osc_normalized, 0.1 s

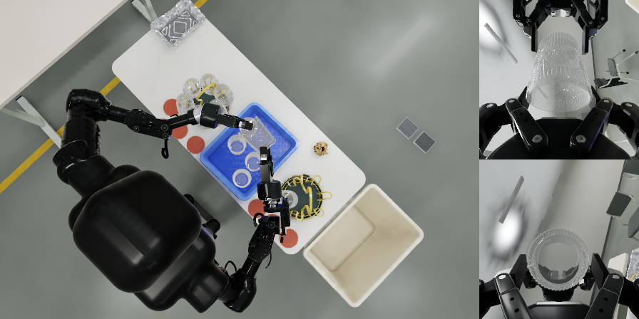R 386 -85 443, 59 76 26, 32 7 -94, 78. L 401 -18 454, 49 -87 8, 29 7 -95, 80. Camera 211 -150 1388, 9 9 -99, 72 -70 0

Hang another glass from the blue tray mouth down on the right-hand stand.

[0.004, 0.006, 0.002, 0.000, 0.000, 0.000, -0.78, 0.000, 0.000, 0.000, 0.000, 0.000, 0.000, -0.37]
